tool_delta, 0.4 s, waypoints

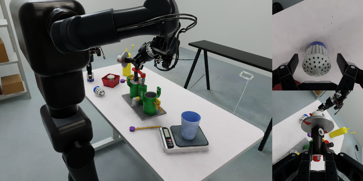R -4 352 952, -47 56 69, 28 -64 71, 23. L -328 618 1353, 0 100 0, -23 0 97, 84. Camera 652, 0 48 88, 100 0 0

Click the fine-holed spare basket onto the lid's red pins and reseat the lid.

R500500500500500500477 L499500500500500500459
